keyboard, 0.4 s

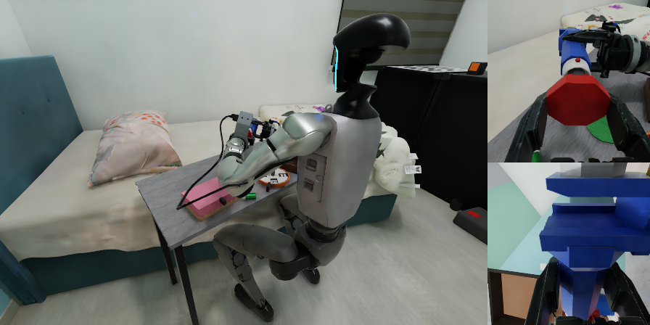R 20 320 888, -96 -23 19, -24 97 -4, 40. L 4 318 777, 19 13 97, 96 21 -21, 58. Camera 563, 0 49 87, 100 0 0

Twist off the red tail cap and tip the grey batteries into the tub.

R> r1 x40 L> s3 x41
